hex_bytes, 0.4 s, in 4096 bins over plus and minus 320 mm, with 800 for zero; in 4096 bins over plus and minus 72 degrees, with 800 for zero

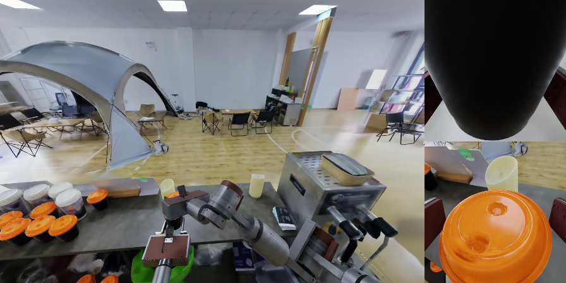R -152 477 442, -53 49 69, 84 18 51, 80. L -164 592 411, -4 6 100, 100 0 4, 66. Base. Camera 678, 0 44 90, 100 0 0

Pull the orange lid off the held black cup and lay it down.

84881E7FC7FB7F07FA31781B7F27CC8018008033C9800800800
